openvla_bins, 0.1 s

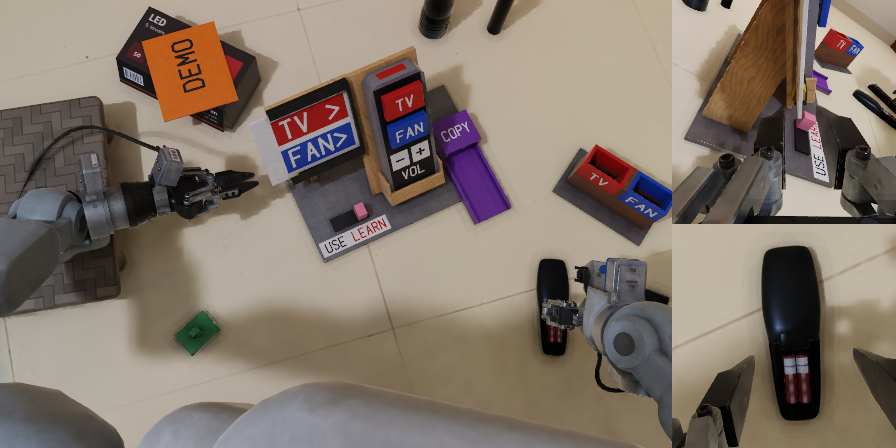R 362 131 1122, 1 -1 100, 100 7 -1, 66. L -133 -67 1103, 93 -22 30, 37 63 -68, 20. Camera 1190, 0 -25 -97

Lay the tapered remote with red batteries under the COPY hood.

128 128 128 128 128 128 166 128 128 128 128 128 128 51
